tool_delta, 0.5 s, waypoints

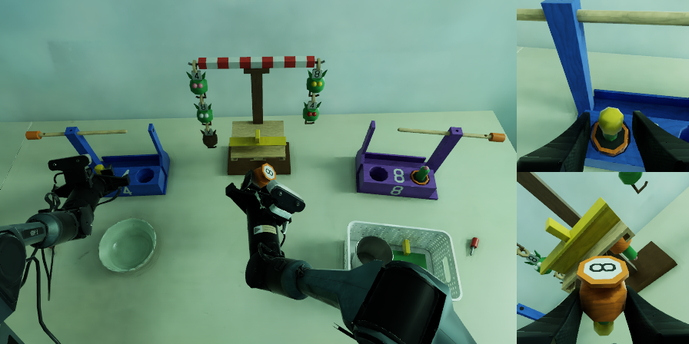R -11 619 397, -8 19 98, 72 69 -8, 40. L -398 676 465, -16 47 87, 98 -1 18, 44. Camera 766, -1 83 56, 100 2 0

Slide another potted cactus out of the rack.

R526499488504493548494 L500500500500500500501
